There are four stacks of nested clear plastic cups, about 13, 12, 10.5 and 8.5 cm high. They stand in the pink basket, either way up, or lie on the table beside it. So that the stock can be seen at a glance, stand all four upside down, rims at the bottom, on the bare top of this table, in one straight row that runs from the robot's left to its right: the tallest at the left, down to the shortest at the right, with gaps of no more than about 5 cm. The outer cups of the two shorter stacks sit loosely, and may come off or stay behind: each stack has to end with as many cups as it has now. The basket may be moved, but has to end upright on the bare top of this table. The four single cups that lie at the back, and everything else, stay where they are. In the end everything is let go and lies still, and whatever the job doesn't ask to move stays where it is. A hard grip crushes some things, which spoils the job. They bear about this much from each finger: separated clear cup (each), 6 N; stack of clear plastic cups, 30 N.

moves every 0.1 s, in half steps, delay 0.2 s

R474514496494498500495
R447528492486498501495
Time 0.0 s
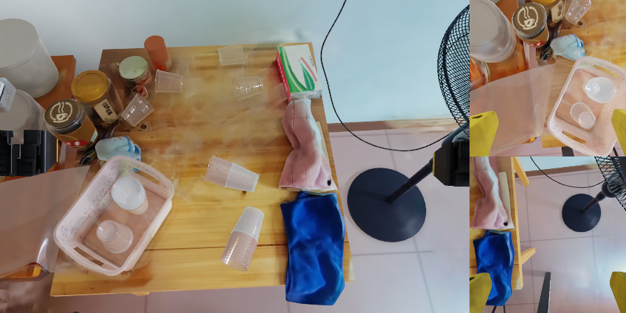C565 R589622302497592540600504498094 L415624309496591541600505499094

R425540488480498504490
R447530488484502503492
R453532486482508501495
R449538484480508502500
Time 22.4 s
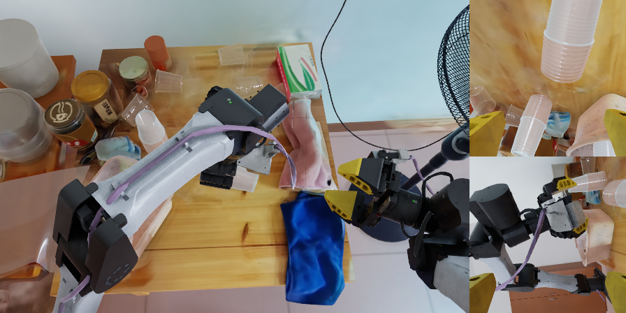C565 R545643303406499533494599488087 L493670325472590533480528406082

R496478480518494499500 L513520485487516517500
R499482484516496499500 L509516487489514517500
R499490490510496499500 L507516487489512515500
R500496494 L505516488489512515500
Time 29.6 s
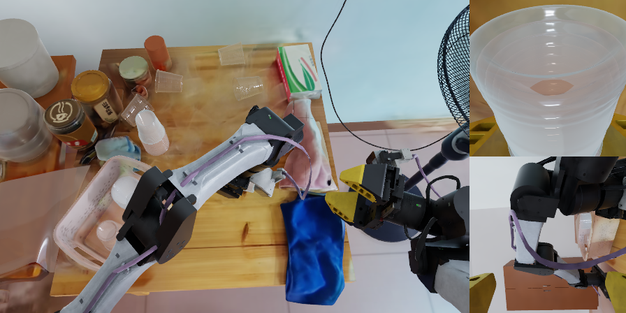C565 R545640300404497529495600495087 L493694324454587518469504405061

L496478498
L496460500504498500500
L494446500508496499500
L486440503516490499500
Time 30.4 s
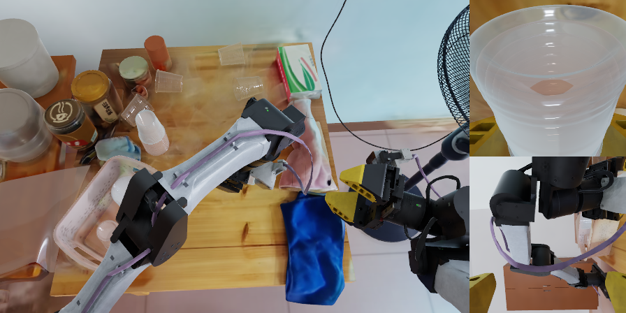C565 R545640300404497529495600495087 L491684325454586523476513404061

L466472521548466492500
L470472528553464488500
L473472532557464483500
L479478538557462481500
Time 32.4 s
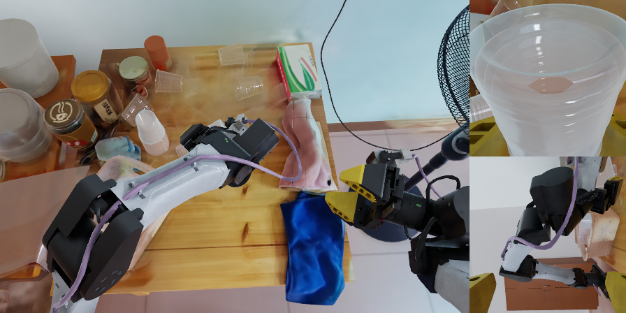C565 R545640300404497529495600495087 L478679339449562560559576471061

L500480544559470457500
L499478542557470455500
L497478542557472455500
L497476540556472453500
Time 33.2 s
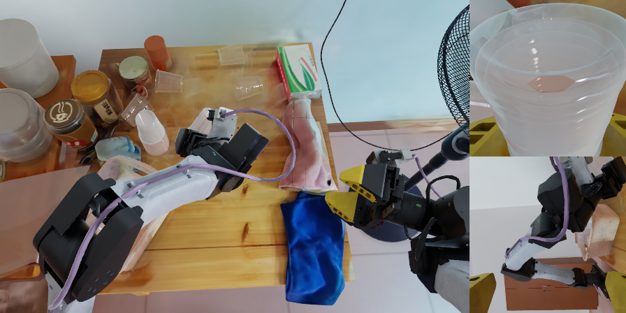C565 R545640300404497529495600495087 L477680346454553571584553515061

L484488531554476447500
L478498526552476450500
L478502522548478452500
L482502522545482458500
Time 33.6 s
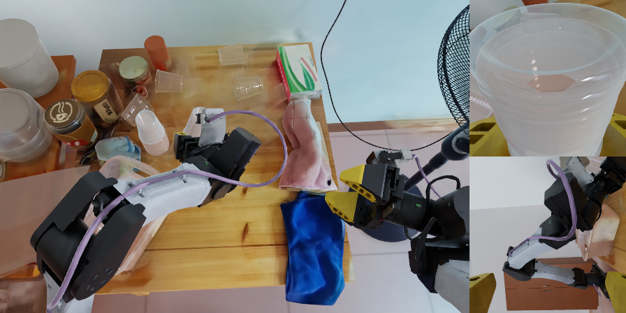C565 R545640300404497529495600495087 L474683348457549576590531531061

L487504519535486467500
L491506517528490476500
L493512513523492482500
L491522509517492489500
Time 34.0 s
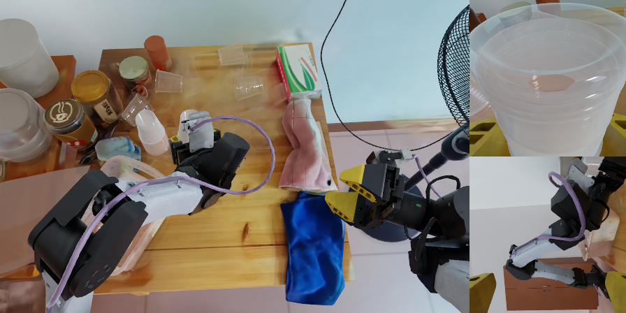C565 R545640300404497529495600495087 L472684350460545580591512540061

L489530507513492491500
L486532505511492493500
L484530503510494495500
L486524503510494495500
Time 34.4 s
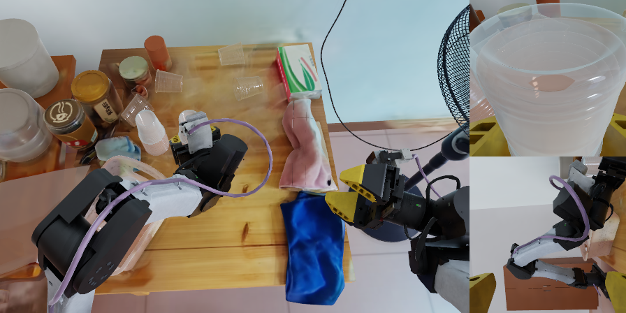C565 R545640300404497529495600495087 L473685350461543581591505541061

L488518503508494497500
L490514505508494497500
L490514503506494500500
L488514503506496500500
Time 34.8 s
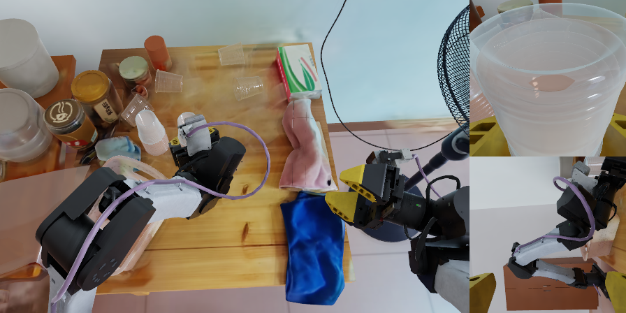C565 R545640300404497529495600495087 L472687350461542582591503542061

L490514503506496500500
L490514503504496500500
L494506502
L496506500
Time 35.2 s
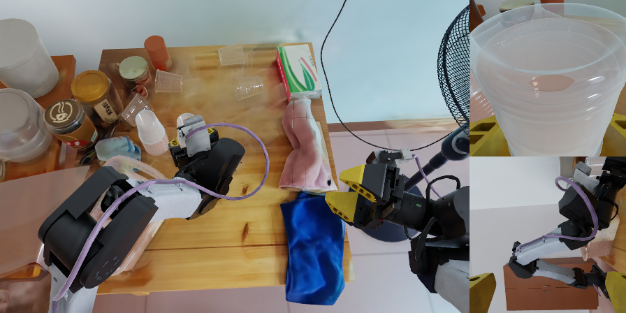C565 R545640300404497529495600495087 L471688351460541582590502543061

L496506498
L498506498
L498506498
L500506498
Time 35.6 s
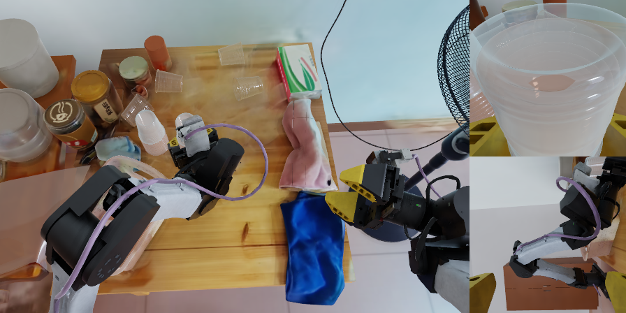C565 R545640300404497529495600495087 L471688351459540582590500544061

L500506498
L500506498
L500506498
L500506498
L500506498
L500506498
R500500500500500500495 L500502498498500502522
R500500500500500500495 L500500498498500502522
R473498510500500500494 L500496500500500500514
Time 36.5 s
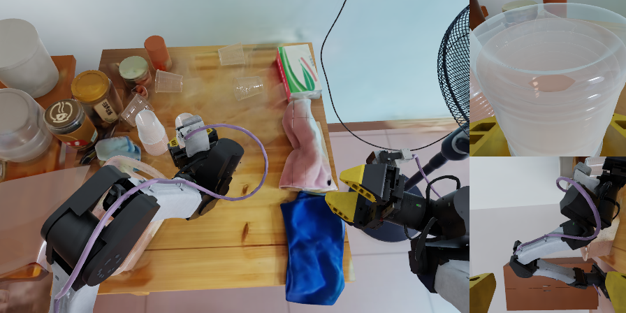C565 R545640300404497529495600495086 L471688351459540582590501544069

R443498521 L502486504
R430498528 L504484506506500496500
R425492540 L506472505506502496500
R428486548506510500500 L508460505506502496500
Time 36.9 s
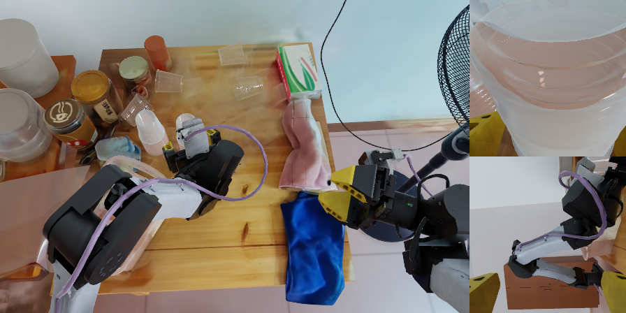C565 R537642300403497526495600493081 L470690350458542581590505544082

R432484548506510500500 L508454505506502496500
R457486536506510500500 L508428505508502495500
R482488528506510500500 L511402507509502493500
R498490520506508500500 L511374509507502493500
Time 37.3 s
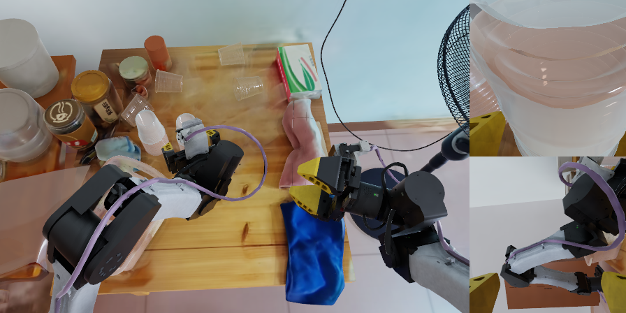C565 R526641304403498526496600493081 L469690350457542580589507544082

R497490514504506500500 L513360509504504496500
R497490510 L515370511502504498500
R495488508 L512376503492508505500
R497488508 L510384497483512511500
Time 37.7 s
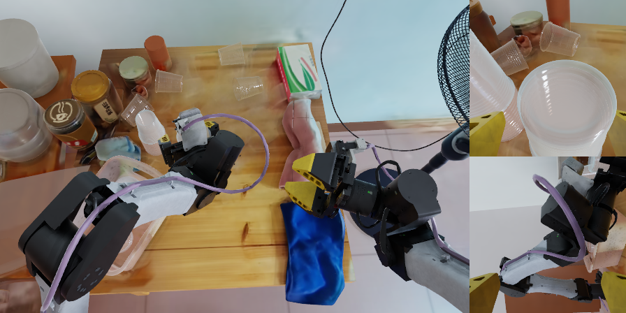C565 R526641306405498530496600493081 L470676350458542580590506544082

R498490504 L507392493479514514500
R498496500 L501388488471518516500
L495390482465522519500
L482410473457524519500
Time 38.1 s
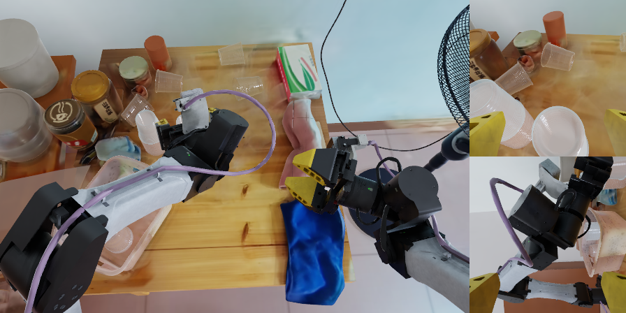C565 R526640307405497531496600495081 L471663350458548577591517539082

L473428464453526518500
L462454455451528516500
L458470451449530512500
L456474449450530506500
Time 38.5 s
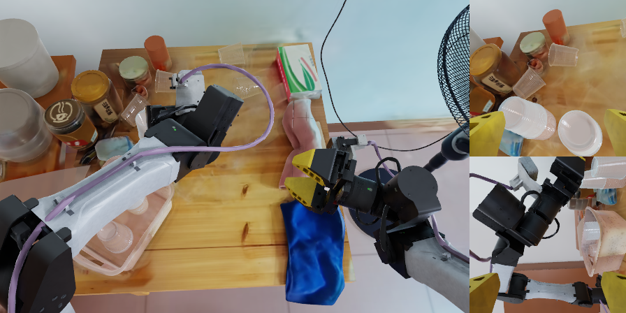C565 R526640307405497531496600495081 L467655348460560569591533524082

L458470449452530500500
L460466449453530494500
L460466447453530490500
L460468447455528484500
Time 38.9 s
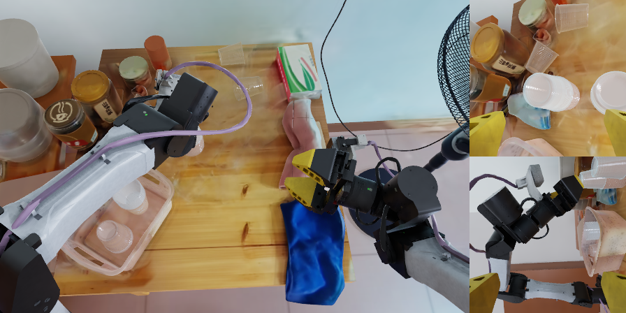C565 R526640307405497531496600495081 L458658341462576553591542504082

L459470445454528482500
L463472441454528480500
L467470436456528477500
L480478423458530475500
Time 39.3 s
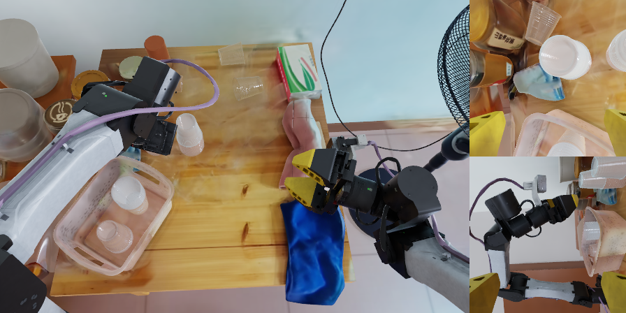C565 R526640307405497531496600495081 L448659334470590533592536486082

L491484410458532475500
L507488407464532477500
L513492411470530478500
L514496421476526482500
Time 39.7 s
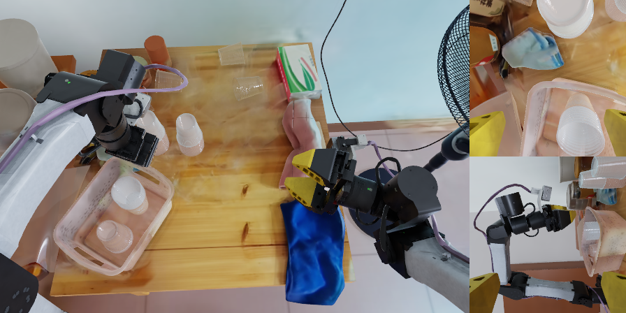C565 R526640307405497531496600495081 L443660324481597513593522470082

L511492439483522483500
L510492455489516487500
L511492465495514486500
L510492471497510488500
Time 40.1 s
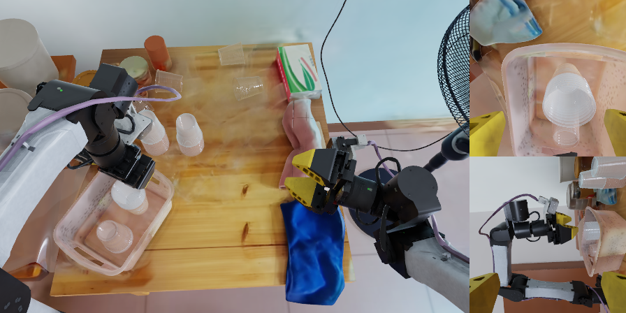C565 R526640307405497531496600495081 L443663314486599500590513459082

L510490475499510488500
L509486481501508490500
L508488479501508490500
L509488481501508490500
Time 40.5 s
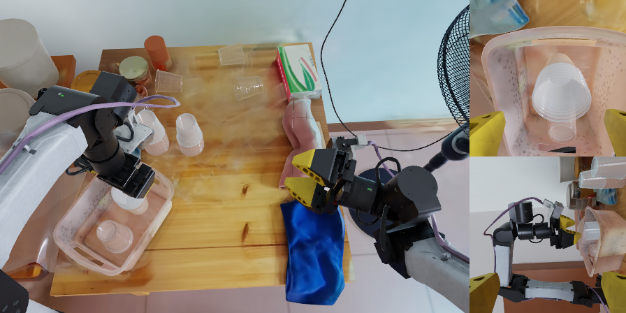C565 R526640307405497531496600495081 L444665310488599496589509455082

L509484485503506490500
L509480491505504492500
L510478495507504491500
L508478495507504491500
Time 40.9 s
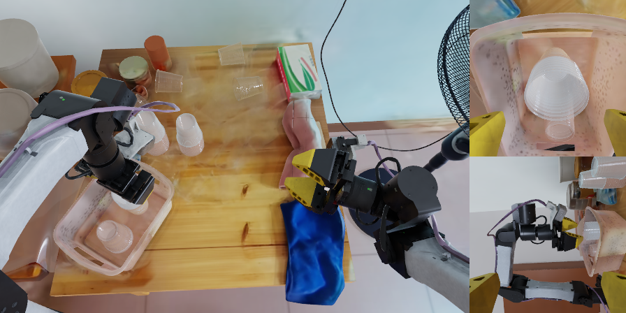C565 R526640307405497531496600495081 L444667308489599493588507454082

L508478495507504491500
L508476495507504491500
L508480497507502493500
L506488500504502496500
L504496500
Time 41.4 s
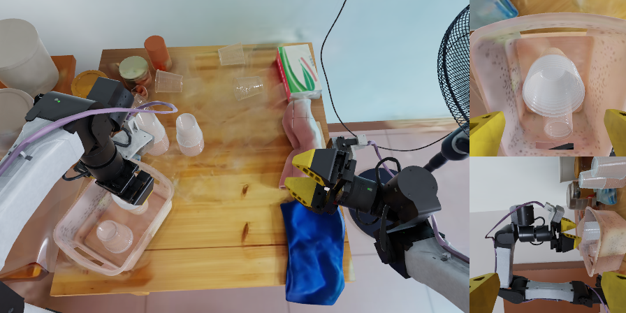C565 R526640307405497531496600495081 L444664308492600496588505453082

hold
hold
hold
L500532502500500500495
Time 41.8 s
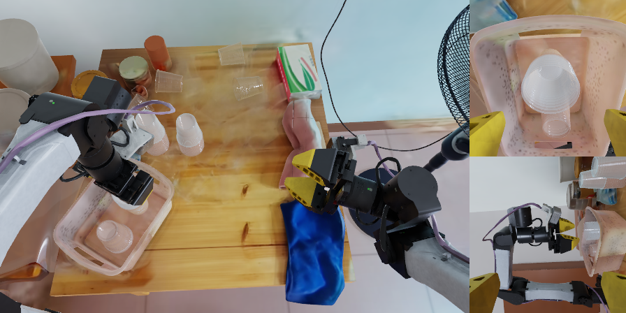C565 R526640307405497531496600495081 L445664308493600497588505452082

L498556502500500500495
L498574502500500500493
L501556508
L501546516506500500500
L501542518506500500500
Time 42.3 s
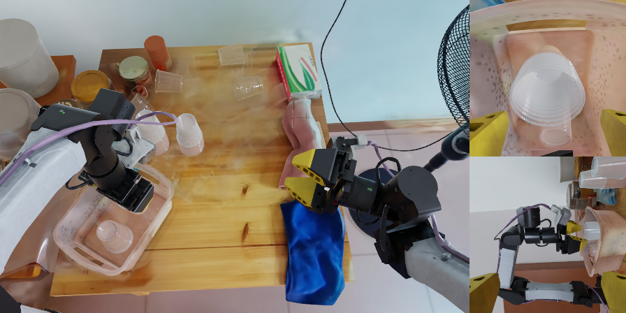C565 R526640307405497531496600495081 L444672305492599494588504452074

L499544514
L499542510
L499538510
L499534510
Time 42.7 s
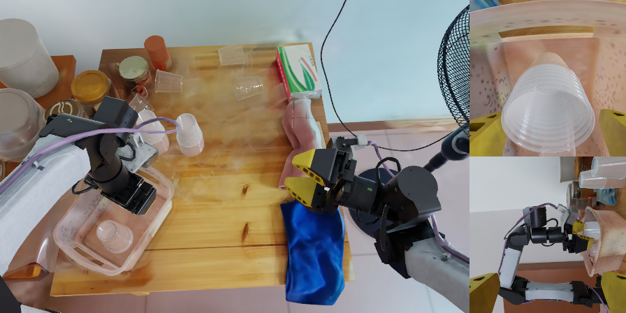C565 R526640307405497531496600495081 L444677306493600496587504452074

L499532508
L496532506
L496532504
L496526506
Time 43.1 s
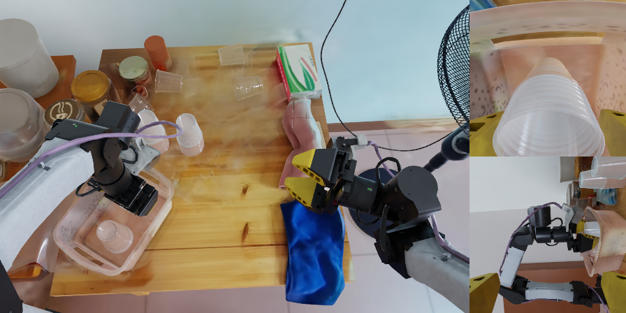C565 R526640307405497531496600495081 L444680307493600496587505452074

L496520506
L496516506
L496514502
L496514502
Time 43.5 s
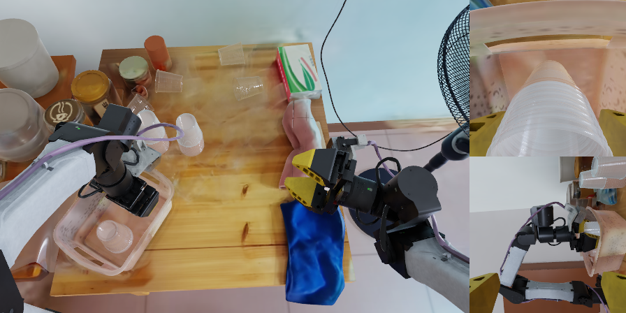C565 R526640307405497531496600495081 L444682307493600497587505452074

L496512500
L498508500
hold
hold
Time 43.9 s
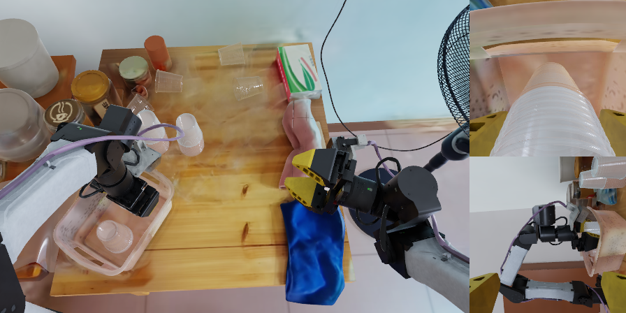C565 R526640307405497531496600495081 L444684307493600496588505452074

hold
hold
L498500500500498500495
L498500500500498500495
L500500500500498500495
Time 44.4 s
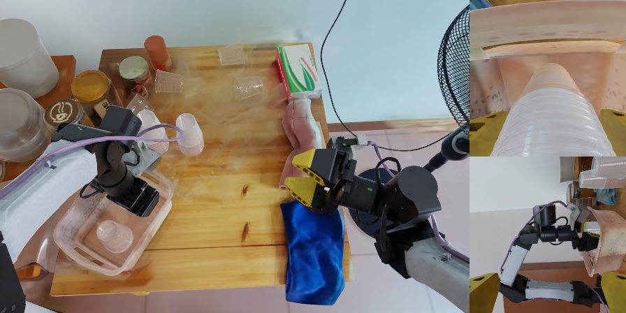C565 R526640307405497531496600495081 L444684307493600496588505452072

L500500500500500500495
L500500500500500500495
L500500500500500500495
L500500500500500500495
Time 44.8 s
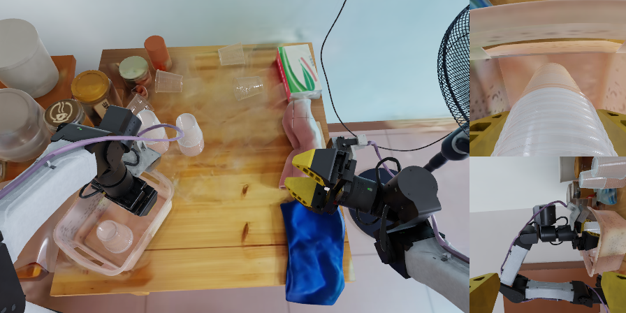C565 R526640307405497531496600495081 L444684307493600496588505452065

L500500500500500500495
hold
hold
hold
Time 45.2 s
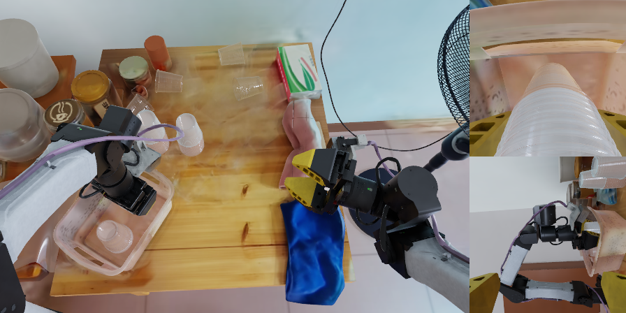C565 R526640307405497531496600495081 L444684307493600496588505452062

L502486500502500500509
L502470500
L506446498504500496500
L512420497505500494500
L528386496517500483500
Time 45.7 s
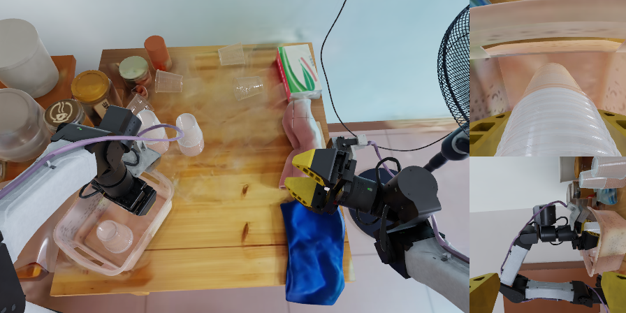C565 R526640307405497531496600495081 L444683307492600495588504452062

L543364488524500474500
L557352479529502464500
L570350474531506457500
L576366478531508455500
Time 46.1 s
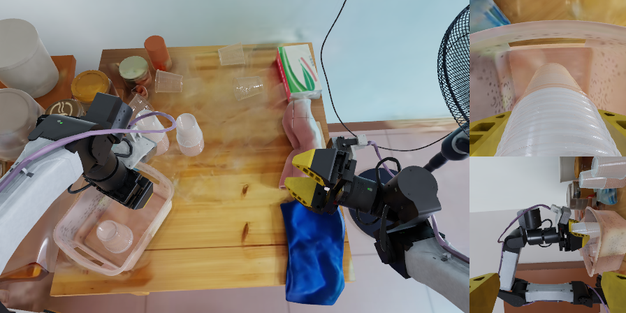C565 R526640307405497531496600495081 L447666308501600507588502452062

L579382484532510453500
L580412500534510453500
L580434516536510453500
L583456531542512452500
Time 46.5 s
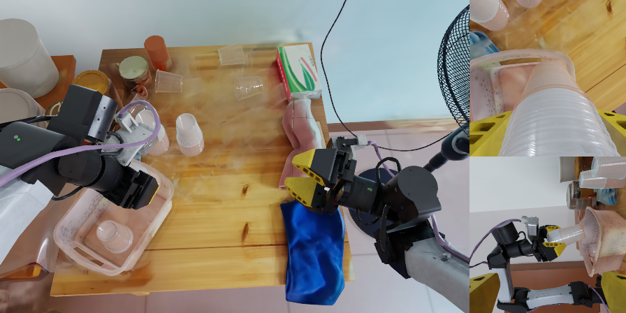C565 R526640307405497531496600495081 L457650305520596521585494448062

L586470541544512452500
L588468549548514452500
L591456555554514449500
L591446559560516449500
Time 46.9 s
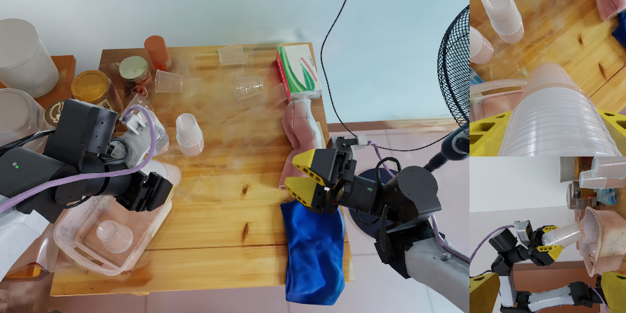C565 R526640307405497531496600495081 L466651307537587533581487443062

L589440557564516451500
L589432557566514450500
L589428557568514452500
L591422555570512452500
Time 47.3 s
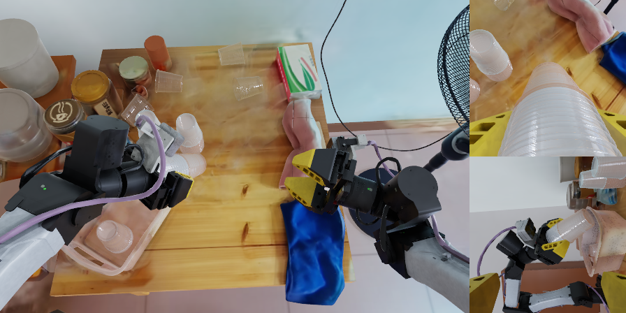C565 R526640307405497531496600495081 L476653313553572546575486436062

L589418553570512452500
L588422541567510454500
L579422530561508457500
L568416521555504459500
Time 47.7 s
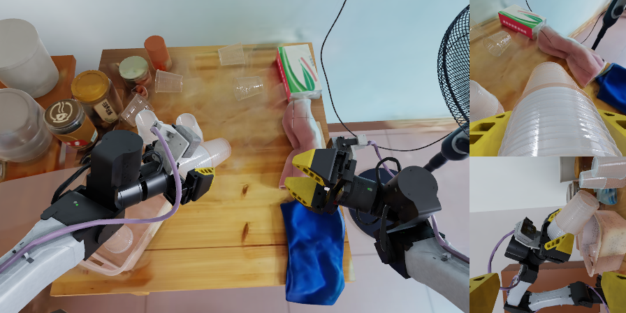C565 R526640307405497531496600495081 L488653318565550557569491429062

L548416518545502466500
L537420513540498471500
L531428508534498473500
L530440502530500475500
